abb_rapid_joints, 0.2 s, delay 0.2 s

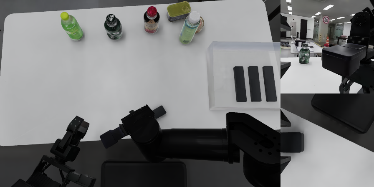R joints -61 -12 106 -90 5 55 55, 346 20 27, 0 -1 -100, 86 51 0, 54. L joints 23 63 -37 -122 -44 22 27, 344 202 178, 90 -42 -14, -17 -3 -99, 56. Camera 304 1 853, 20 2 -98, 1 -100 -2
T_ROB_R: MoveAbsJ [-61.1,-12.4,106.0,-90.4,4.7,54.6,55.4], vmax, fine, tool0;
T_ROB_R: g_MoveTo 53.7;
T_ROB_L: MoveAbsJ [23.0,63.0,-36.9,-122.1,-44.0,21.7,26.9], vmax, fine, tool0;
T_ROB_L: g_MoveTo 55.6;

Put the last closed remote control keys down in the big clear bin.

T_ROB_R: MoveAbsJ [-60.4,-17.0,102.7,-90.5,2.1,46.1,53.9], vmax, fine, tool0;
T_ROB_R: g_MoveTo 54.1;
T_ROB_L: g_MoveTo 56.3;
